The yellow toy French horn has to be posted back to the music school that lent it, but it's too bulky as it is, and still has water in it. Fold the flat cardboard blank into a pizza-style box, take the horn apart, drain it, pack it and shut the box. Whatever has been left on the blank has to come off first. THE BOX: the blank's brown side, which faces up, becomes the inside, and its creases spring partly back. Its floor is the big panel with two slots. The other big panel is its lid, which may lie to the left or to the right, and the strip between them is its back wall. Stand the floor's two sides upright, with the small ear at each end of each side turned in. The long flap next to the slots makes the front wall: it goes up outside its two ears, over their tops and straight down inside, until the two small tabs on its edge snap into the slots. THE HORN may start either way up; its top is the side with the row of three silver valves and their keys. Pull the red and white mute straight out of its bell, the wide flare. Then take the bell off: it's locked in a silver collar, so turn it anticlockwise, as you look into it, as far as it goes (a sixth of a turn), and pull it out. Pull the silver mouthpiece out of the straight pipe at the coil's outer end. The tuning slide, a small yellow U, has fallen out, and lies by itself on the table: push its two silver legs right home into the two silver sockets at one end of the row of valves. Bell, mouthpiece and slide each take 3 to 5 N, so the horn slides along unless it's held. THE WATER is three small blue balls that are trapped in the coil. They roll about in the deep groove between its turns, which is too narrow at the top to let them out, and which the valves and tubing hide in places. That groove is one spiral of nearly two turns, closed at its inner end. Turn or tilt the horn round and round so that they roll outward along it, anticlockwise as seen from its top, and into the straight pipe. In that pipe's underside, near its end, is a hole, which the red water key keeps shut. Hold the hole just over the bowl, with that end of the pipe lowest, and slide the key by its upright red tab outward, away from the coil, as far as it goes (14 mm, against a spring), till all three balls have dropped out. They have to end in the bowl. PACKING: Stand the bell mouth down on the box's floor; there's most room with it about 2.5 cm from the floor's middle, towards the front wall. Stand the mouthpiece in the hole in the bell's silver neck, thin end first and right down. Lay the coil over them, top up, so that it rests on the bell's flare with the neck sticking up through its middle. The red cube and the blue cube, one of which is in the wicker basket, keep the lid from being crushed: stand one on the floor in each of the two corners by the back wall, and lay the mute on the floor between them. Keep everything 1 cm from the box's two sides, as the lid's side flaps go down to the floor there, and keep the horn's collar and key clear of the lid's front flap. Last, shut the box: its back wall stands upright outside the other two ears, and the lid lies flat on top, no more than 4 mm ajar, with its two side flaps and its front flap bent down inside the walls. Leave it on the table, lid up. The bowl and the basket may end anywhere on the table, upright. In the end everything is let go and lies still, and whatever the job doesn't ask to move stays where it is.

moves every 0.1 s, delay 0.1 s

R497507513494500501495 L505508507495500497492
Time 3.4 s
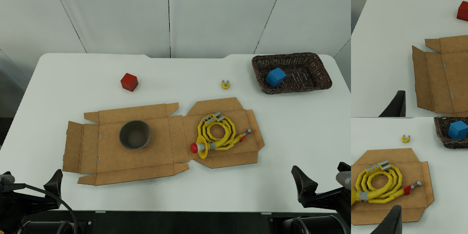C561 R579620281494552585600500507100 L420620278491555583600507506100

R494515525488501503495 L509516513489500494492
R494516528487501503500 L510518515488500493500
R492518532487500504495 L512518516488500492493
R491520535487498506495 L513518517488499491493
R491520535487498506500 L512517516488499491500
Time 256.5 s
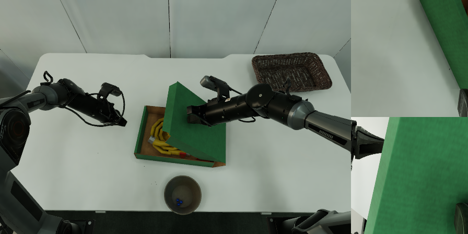C561 R509644324434572519575564518000 L454669334551586504574458447000

R501499514503503500500
R502498514503503499500
R503498514503504499500
R503497513503504500500
R503498513503504499500
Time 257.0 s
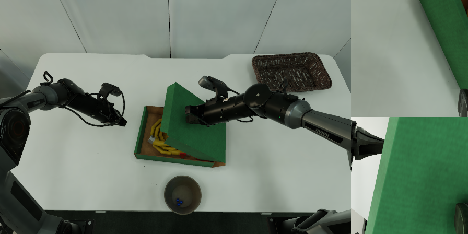C561 R508644324434572519575564518000 L454669334551586504574458447000

R503498511503503499500
R503499508502502499500
R503500505
R502500502
hold
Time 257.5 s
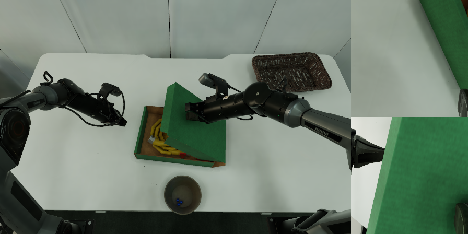C561 R509644327435572522576563518000 L454669334551586504574458447000

hold
hold
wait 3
R489507501
R479514503500499499500
R472521504500499498500
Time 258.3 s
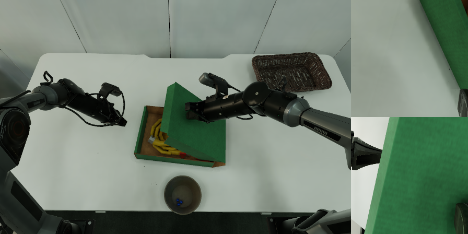C561 R508645328435573523576562518000 L454669334551586504574458447000

R469523503500499497500
R471526502
R473528501500499497500
R476531501500499497500
R477532501500498497500
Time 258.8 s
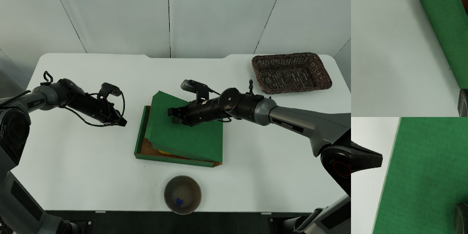C561 R498654330438575522578559519000 L454669334551586504574458447000

R480533501500498497500
R482533500500498496500
R485534500501497495500
R487535500501497494500
R492526499501497495500
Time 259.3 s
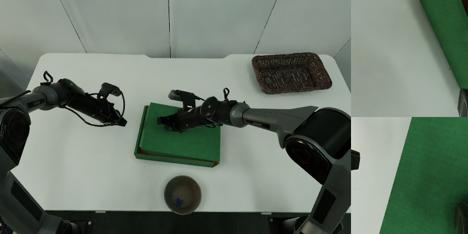C561 R491669331443579521582554521000 L454669334551586504574458447000

R495516498501498497500
R504493497
R512478495500499498500
R513478494
R524484492499499498500
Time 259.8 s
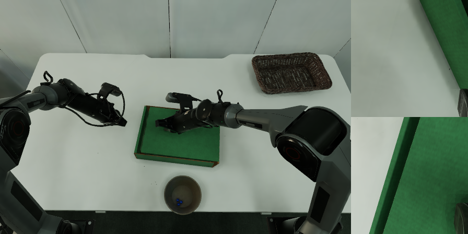C561 R491671332445581522583550523000 L454669334551586504574458447000

R535495488499497497500
R543501486498497496500
R545500486499497496500
R544499487499497497500
R543498487499497497500
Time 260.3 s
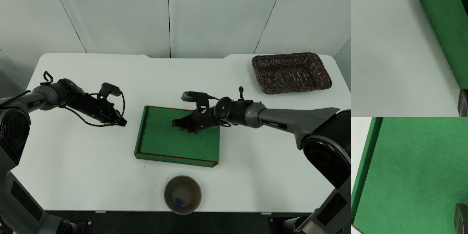C561 R506669330450584521586546524000 L454669334551586504574458447000

R542499486498497497500 L505506500
R542499486498497497500 L510511499
R543499486499497497500 L514516499
R543499485499496497500 L515518499
R544500485499496497500 L515519497
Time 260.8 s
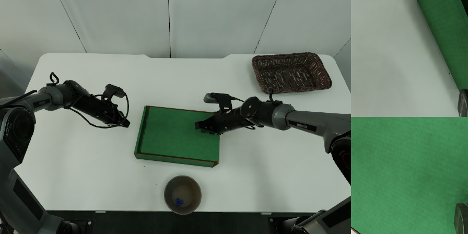C561 R525668328453586521588542524000 L457672334551586503574459447000

R543500485499496497500 L515519496
R541506485499496497500 L516517496
R539511485499496497500 L516516496
R523524488499496498500 L515511496
R508531490499497500500 L512507496
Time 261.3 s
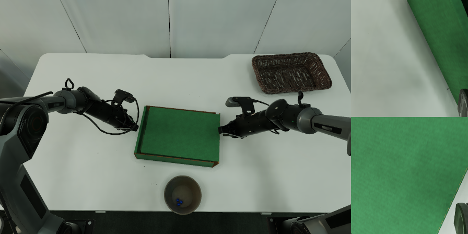C561 R543671325458588520589537526000 L464678334551586504574459447000

R498527493 L507504497
R490519496 L505503496
R482511498 L505502495
R484506497 L505502494
R483502498 L505502494
